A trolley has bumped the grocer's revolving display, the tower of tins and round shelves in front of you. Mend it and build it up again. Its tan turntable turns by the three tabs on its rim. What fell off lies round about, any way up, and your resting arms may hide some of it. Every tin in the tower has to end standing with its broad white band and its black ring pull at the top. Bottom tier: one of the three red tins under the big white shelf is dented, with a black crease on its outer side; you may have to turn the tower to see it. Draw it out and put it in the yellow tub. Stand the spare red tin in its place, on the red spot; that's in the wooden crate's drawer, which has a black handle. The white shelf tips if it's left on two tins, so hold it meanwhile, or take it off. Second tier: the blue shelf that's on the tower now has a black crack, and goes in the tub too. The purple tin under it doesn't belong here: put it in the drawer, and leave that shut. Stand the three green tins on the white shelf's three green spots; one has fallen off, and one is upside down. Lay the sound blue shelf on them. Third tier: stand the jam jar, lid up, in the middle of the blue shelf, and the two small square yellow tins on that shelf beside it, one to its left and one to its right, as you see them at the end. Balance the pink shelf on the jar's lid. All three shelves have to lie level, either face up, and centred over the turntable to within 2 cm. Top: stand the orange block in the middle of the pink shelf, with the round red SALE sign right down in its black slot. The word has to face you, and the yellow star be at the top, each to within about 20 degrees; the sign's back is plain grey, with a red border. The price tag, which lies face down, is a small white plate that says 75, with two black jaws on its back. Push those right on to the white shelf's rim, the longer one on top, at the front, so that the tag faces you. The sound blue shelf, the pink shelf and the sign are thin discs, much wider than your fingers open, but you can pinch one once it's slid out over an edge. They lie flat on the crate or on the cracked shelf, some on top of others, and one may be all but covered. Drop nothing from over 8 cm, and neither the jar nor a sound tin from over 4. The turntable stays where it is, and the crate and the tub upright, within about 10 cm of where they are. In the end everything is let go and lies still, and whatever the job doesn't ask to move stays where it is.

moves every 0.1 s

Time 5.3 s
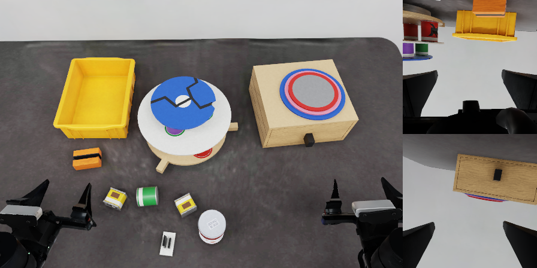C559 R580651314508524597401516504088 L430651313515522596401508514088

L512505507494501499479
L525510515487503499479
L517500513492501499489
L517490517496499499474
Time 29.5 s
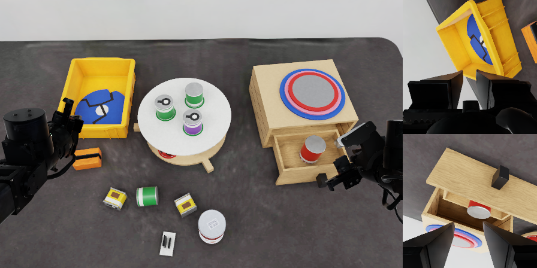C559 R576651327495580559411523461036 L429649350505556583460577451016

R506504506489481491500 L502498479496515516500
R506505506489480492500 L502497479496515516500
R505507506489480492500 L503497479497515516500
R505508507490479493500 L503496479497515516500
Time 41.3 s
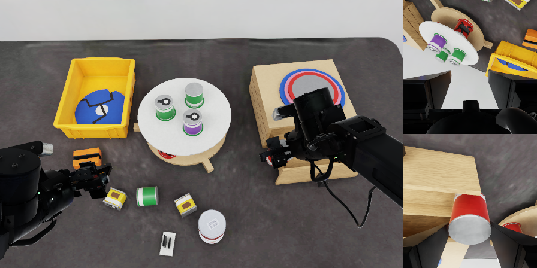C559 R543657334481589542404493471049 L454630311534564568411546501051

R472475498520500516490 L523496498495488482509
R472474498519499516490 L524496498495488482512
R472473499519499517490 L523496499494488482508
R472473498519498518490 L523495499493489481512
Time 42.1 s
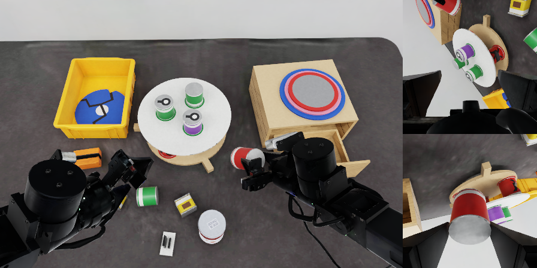C559 R524649326449556565414469459049 L473627307549558565444578473077

R472467496517496521490 L523493499492490482500
R473467495516495521490 L523493500492491482500
R473466495516495521490 L523493500491491482500
R473466495515494522490 L524494501491492482500
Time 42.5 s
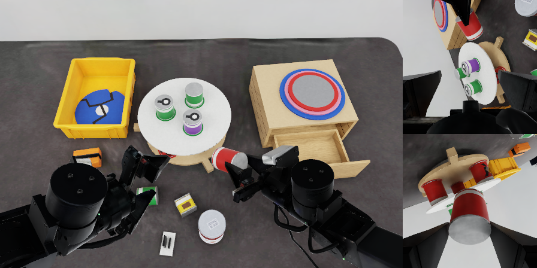C559 R515645322434535567425458449049 L483625306556554563466584459078

R474466494515494522490 L526495503491492482500
R477466494514494521490 L523501508493494487500
R482468495512495518490 L518505512496496492500
R486470497510496515490 L514505511499498496500
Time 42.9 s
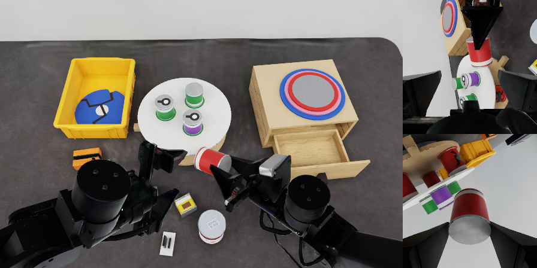C559 R507641319425515564438450439049 L491626308560551562481584450078

R490474498509497512490 L510504509500498497500
R491477497508497511490 L505503505
R491478497507497510490 L501502503
R492479497507497510490 L499502501
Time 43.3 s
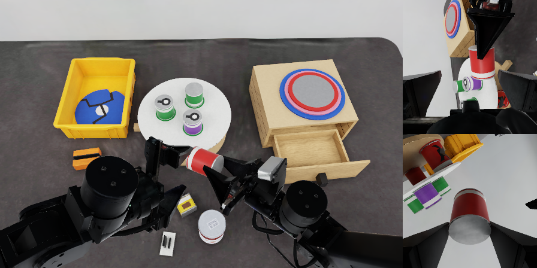C559 R503638318421505562445448435049 L493626310561549562484585450078

R493479498507498510490 L499503501
R494479498507498509490 L499503501
R494479497507498509490 L499503501
R495481498506498508490 L499503501
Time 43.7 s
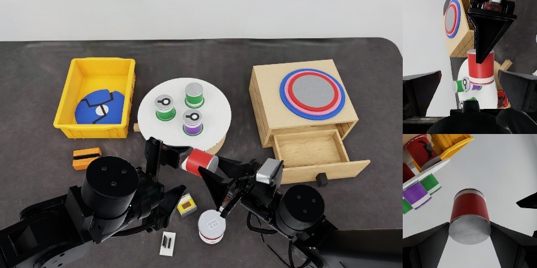C559 R501637317420498560450446432049 L493626310561549562483585450078

R497483499505499506490 L499502501
R499484500504500504490
R500485501504500504490
R500485501504500504490
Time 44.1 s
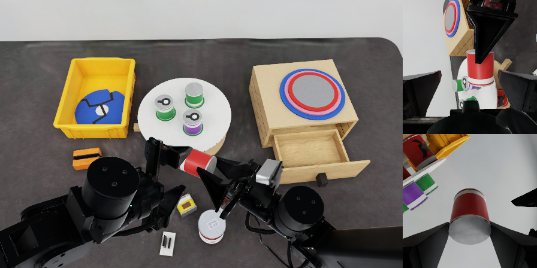C559 R500636316419496559452446431049 L493626310560549563483585450078

R500485501504500504490
R501486501504500503490
R500488501503500503490
R500492501
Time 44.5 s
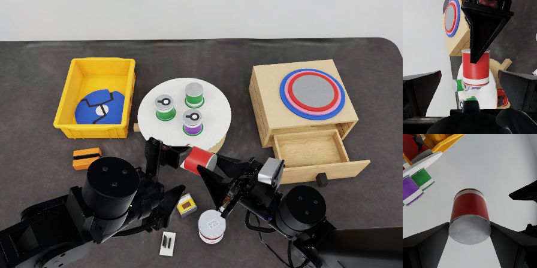C559 R500634317419493558454447429049 L493627310560549563483585450078

R500495501
hold
hold
hold
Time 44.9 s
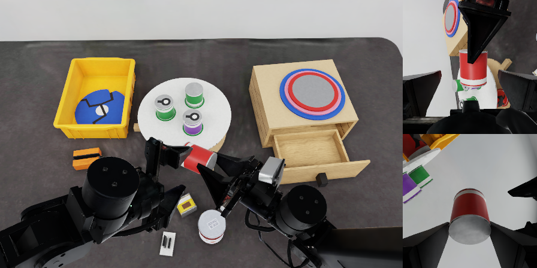C559 R500633317419491558454447429049 L493627310560549563483585450078

hold
L505506506
L510511511499499500500
L507508509
L507505508
